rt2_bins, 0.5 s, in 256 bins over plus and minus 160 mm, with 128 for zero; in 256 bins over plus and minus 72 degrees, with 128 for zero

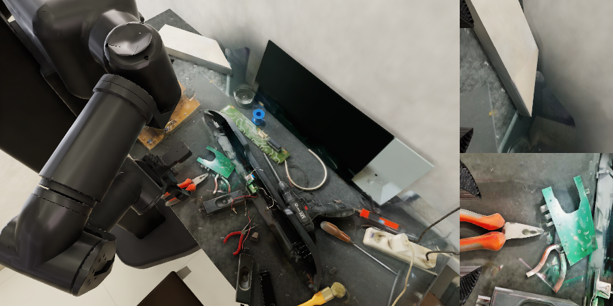R -15 -203 66, 34 -3 -94, -9 -100 0, 77. L 266 231 162, 80 -10 -59, -15 -99 -3, 105. Camera -115 -567 957, 30 35 -89, 75 -66 0

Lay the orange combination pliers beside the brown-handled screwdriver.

0 135 128 94 128 128 128 65 128 128 128 128 128 128 0
